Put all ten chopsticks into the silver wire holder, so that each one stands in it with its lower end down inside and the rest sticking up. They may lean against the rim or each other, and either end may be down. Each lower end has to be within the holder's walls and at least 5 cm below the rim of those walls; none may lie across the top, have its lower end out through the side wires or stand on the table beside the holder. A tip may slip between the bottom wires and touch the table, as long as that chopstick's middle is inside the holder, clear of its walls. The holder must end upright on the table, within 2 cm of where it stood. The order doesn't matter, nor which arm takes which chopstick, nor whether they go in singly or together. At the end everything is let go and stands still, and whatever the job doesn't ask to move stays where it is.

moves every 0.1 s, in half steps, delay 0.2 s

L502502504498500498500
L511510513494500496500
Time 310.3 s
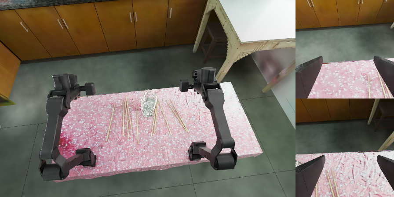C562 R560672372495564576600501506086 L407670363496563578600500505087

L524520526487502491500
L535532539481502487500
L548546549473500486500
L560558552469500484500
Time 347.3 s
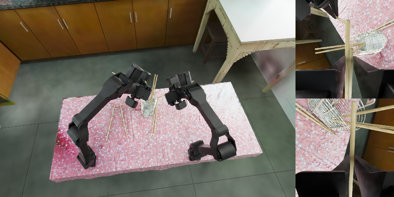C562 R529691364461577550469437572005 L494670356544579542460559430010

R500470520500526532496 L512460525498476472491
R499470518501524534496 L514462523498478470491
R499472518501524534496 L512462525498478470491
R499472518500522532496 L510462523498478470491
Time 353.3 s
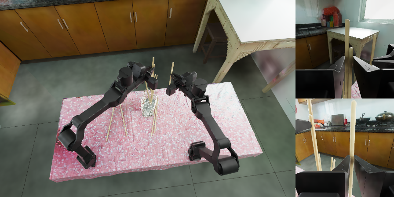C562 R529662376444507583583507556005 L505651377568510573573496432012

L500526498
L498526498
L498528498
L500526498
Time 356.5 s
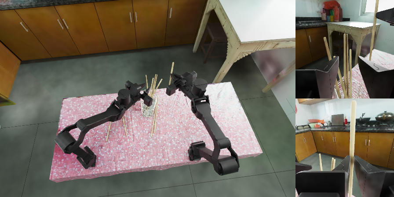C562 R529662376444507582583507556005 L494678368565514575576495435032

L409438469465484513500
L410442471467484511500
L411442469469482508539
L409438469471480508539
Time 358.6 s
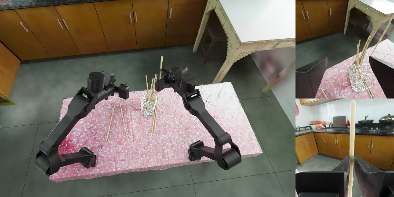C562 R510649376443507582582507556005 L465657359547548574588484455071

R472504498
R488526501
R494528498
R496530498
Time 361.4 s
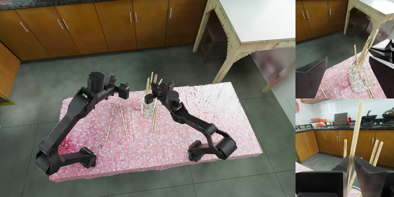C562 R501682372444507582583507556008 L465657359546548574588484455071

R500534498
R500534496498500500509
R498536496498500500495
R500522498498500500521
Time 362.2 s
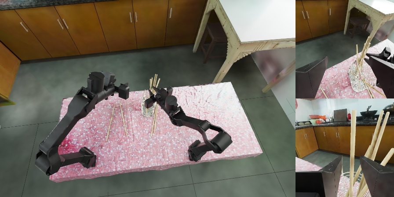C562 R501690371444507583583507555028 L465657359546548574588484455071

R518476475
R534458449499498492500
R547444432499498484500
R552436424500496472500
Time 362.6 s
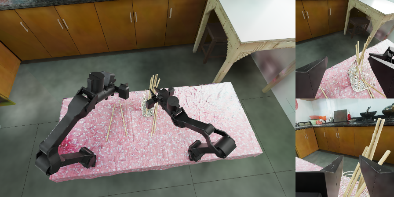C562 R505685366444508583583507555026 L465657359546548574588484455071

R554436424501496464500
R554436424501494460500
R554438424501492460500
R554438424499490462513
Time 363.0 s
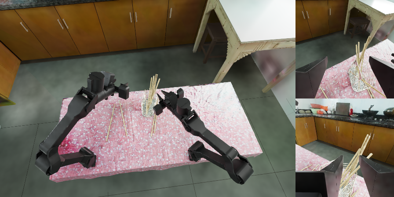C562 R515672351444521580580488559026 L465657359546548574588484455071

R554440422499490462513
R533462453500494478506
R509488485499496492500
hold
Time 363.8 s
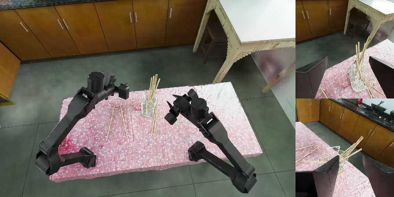C562 R524661338445535576570470565039 L465657359546548574588484455071

L500514506494498502500
L498552522480494506500
L491598543463486509500
L482644554447478512500
L470676550437472517500
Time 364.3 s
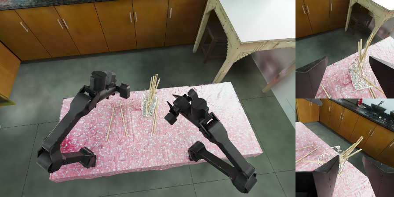C562 R524661338445535576570470565039 L464666363541558570591482462071

L457694539431468519500
L446698522427464518500
L436688503429462517500
L437668487433464519500
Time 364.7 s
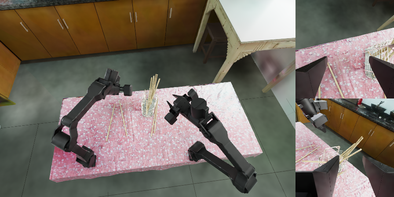C562 R524661338445535576570470565039 L457699370522586546597482487071

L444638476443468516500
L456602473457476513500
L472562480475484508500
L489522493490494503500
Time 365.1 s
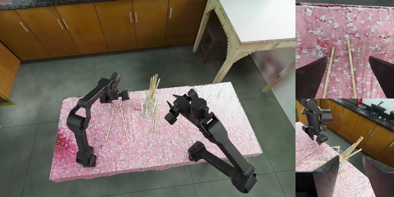C562 R524661338445535576570470565039 L444733366503600504598497518071

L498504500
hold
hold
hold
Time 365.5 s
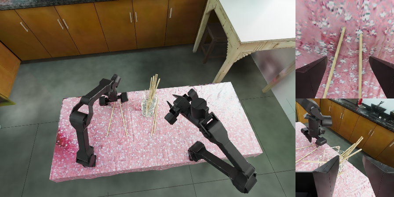C562 R524661338445535576570470565039 L442736365501600500598499521071

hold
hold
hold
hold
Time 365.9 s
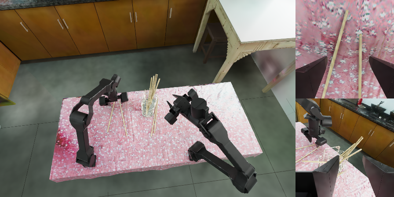C562 R524661338445535576570470565039 L442736365501600500598499521071

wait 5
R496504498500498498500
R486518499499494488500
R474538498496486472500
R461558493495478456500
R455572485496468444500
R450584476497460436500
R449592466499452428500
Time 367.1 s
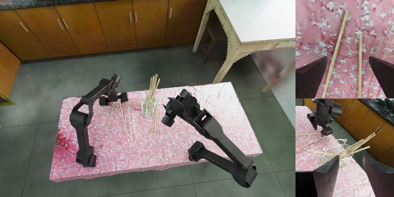C562 R517672336446552566549456575039 L442736365501600500598499521071

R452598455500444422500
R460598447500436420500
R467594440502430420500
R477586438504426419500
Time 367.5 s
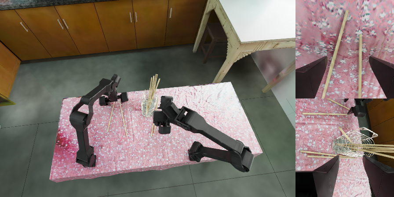C562 R509691327459579546490446584039 L442736365501600500598499521071

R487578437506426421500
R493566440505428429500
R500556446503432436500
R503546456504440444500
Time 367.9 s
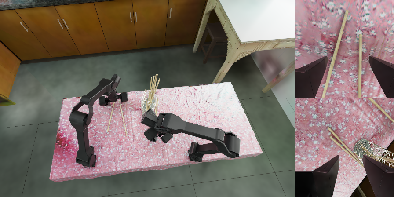C562 R506706314485593533426468560039 L442736365501600500598499521071

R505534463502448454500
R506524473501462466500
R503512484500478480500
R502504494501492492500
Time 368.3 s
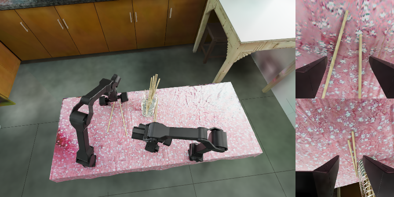C562 R507714307505595532404496527039 L442736365501600500598499521071

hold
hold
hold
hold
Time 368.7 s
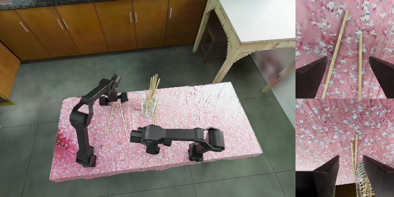C562 R507714306507594532403500524039 L442736365501600500598499521071

R498510506 L500500502
R499518512 L500502504500504500500
R497522516 L500502506500506500500
R497522516 L500502506500506500500
R497522518 L498502506500506502500
R499522516 L500504506500506500500
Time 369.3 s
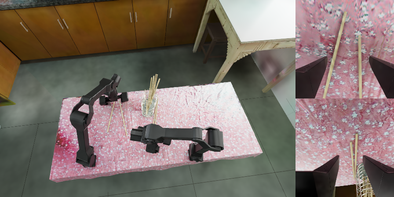C562 R507718309508594532403500524039 L443736366501600500598499518071

R499522516 L500504504500506500500
R499524516 L500504504500506500500
R497524516 L500502506502506500500
R497522516 L500502506502506500500
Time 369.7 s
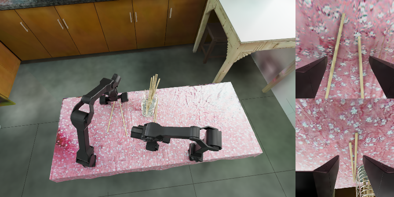C562 R507722312508594532403500524039 L443736366501600500599499514071

R499522516 L500504506500506500500
R497522516 L500502506500506500500
R497524516 L500502506
R497522516 L498504504500506500500
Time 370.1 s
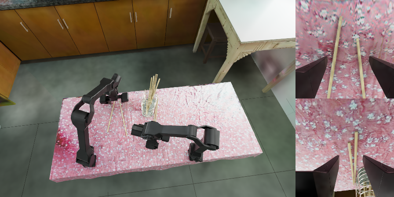C562 R507727315508594532403500524039 L443737367501600500600499510071

R499522516 L500504506500506500500
R499524516 L500502506500506500500
R499522516 L501504508500506500500
R499524516 L500504506500506500500
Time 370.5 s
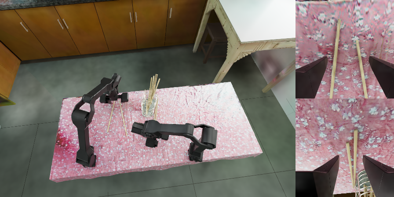C562 R506732318508594532403500524039 L443737369501600501600499505071

R497524516 L500502506500506500500
R497524516 L500502506500506500500
R501522510 L500512504
R500522502 L500520502
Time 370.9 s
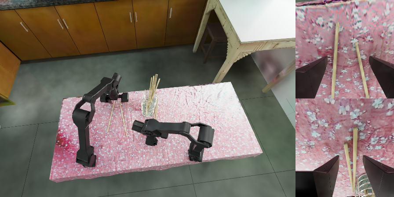C562 R506736321508595532403500524039 L443738369501600500600499501071

R500516500 L500518502
R500512500 L500512502
R500506502 L500504502500500500460
L500502500500500500460
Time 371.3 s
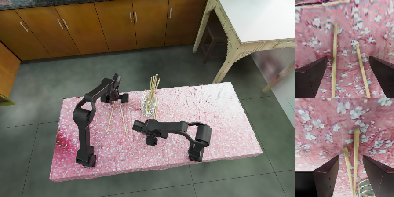C562 R506740322508595532403500524039 L443741370501600500600499500071

R500500500500500500467 L500502500500500500460
R500500500500500500467 L500502500500500500471
R500502500500500500476 L500500500500500500487
R500500500500500500491 L500502500500500500491
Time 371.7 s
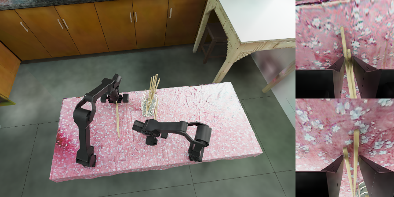C562 R506740322508595532403500524017 L443741370501600500600499500011

R500500500500500500491 L500500500500500500493
R500500500500500500491 L500502500500498500493
L500500498500500500493
hold
R500456496502500504491 L498452496506500498493
R502412494502498506491 L497406492514500495493
R501390484501498512491 L495384482520500494493
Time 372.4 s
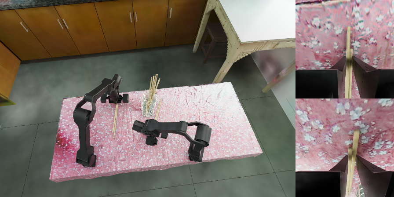C562 R506739322507595532403499524010 L443740370501600501600499500008

R504394478501500514491 L494388470520500494493
R504398474500506520491 L489392463522502494493
R504398476498510522491 L489392461522504494493
R503438486497506514491 L492436477514502497493
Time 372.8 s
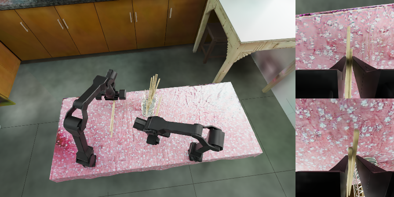C562 R506716318498594533403490524010 L441716365506599515600494500008

R502478494498502506491 L499478492
hold
hold
hold
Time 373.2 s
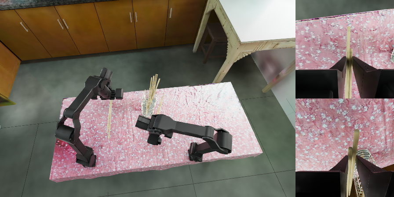C562 R507709316493595532405484527010 L440707362507598521600493498008

R502464498497510512491 L499462490508502497493
R506428496494522523491 L500424480518504495493
R511424511494532525491 L513418485520508494493
R516440523494534521491 L527434490516512495493
R519450535495534518491 L540446495512514495493
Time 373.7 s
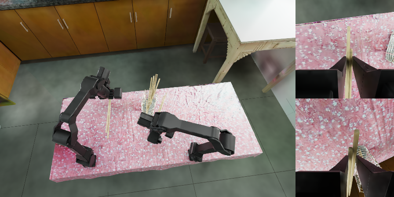C562 R508698316486594530412474540010 L441696360511595529599491495007

R521452537495536518491 L544450499512516495493
R521458541495536516491 L546454501512516497493
R521458541495536516491 L546454502514516497493
R521458541495536518491 L546456502514514495493
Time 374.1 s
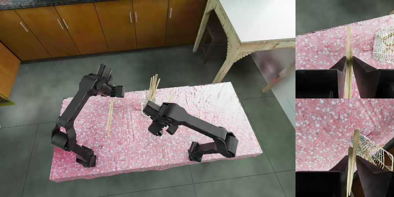C562 R511689324482593532428466561010 L449686360517592536598489483007

R519458541497536518491 L546456504512514495493
R519460541497534518491 L547456506512514495493
R519462541497534518491 L547458508514514495493
R517464543498534520491 L545458509514512493493
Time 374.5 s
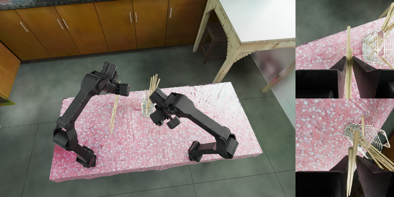C562 R515681332479591535450460577010 L459677361523588542595488473007

R517462543498534520491 L545456509514512493493
R517460543498534520491 L547458510514512493493
R517460543498534522491 L545458513514512493493
R517464543500534522491 L543458513515510493493
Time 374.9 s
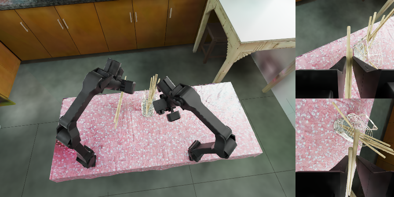C562 R518673341476589539476456586010 L468669363531582548592487464007

R517464543500532522491 L545460513515510493493
R513464541500530524491 L545460513515510491493
R513464541500530526491 L543460515515510491493
R515464541500532526491 L541460515515508491493
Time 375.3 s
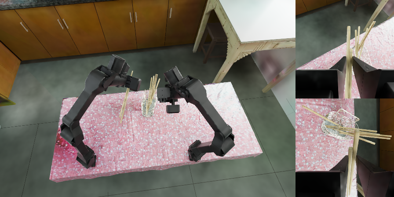C562 R521666349472585545503454589010 L477661365539575553588486455007

R515464541500530526491 L541458515517508491493
R515464537500528528491 L539462515519508491493
R513468535502528528491 L539464515519508491493
R510470527500526530491 L539464515519508491493
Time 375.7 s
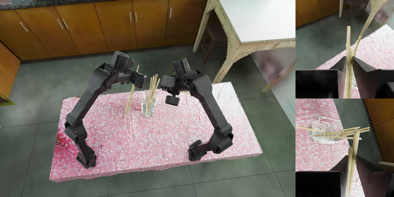C562 R524659357467579552530457585010 L485654369547566559585486449007

R506468520500524532491 L539464515519508489493
R503466512501522534491 L537464515521508486493
R500468504503520534491 L537466513523508486493
R500470500503516536491 L535464511523506486493
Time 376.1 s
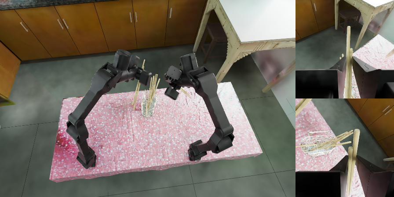C562 R526653362461571559554466577010 L493647372554553565581487443007

R500472500501516536491 L531468512523506486493
R500474502501516536491 L529468510525506486493
R498476500501514536491 L525472508525504486493
R500476500501516538491 L521472506525504486493
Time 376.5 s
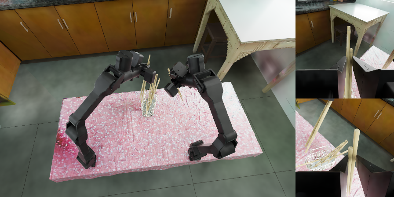C562 R525647362453560565570480569010 L500641375562537570577490437007

R500476500501518538491 L518472503527504484493
R500472500501518536491 L514470503527504484493
R500468500501516536491 L512464503527502484493
R500480500500510522491 L506476502515502491493
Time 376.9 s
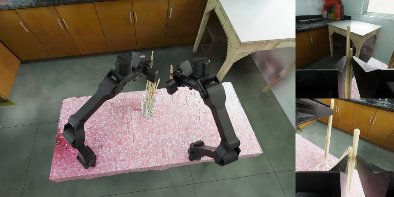C562 R526643363448546572581499559010 L504636376566517573575494434007

R500494500500504506491 L502490498506500498493
hold
hold
hold
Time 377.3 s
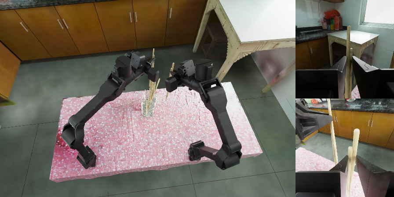C562 R526640363448541575583507555010 L505633376567509573574496433007

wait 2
L500512500500500500509
L498522500
L500528498
L500526496
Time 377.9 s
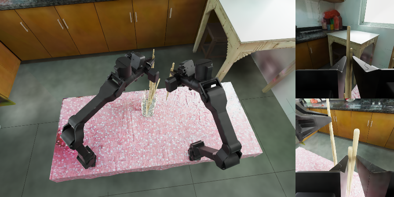C562 R526640363448541575583507555010 L505634376567509573574496433008

L500526496
L500528498
L498526498
L500526498
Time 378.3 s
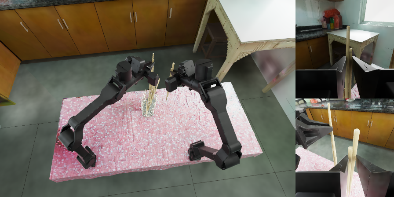C562 R526640363448541575583507555010 L505640375567509573574496433009

L500528498
L500530498
L500528498
L500526498
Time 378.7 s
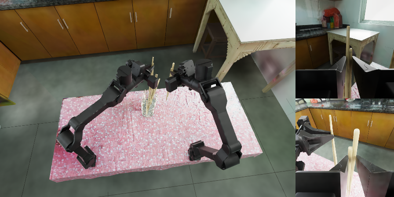C562 R526640363448541575583507555010 L504646375567509573574496433009

L498528498
L498526498
L500526498
L500528498
